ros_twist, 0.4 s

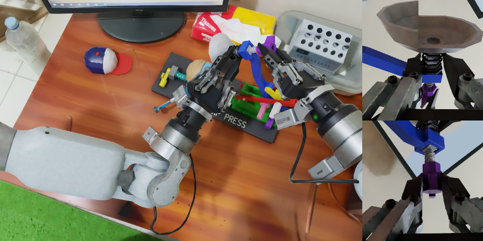R 585 -39 299, 64 74 -20, -57 63 53, 19. L 586 9 246, 94 -27 19, 7 73 68, 24. Camera 240 4 842, 29 10 -95, 32 -95 0

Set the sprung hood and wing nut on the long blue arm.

right_twist: {linear: {x: 0.003, y: 0.002, z: -0.003}, angular: {x: 0.00, y: 0.00, z: 0.00}}
right_gripper: {position: 0.000}
left_twist: {linear: {x: 0.000, y: 0.000, z: 0.000}, angular: {x: 0.00, y: 0.00, z: 0.00}}
left_gripper: {position: 0.000}
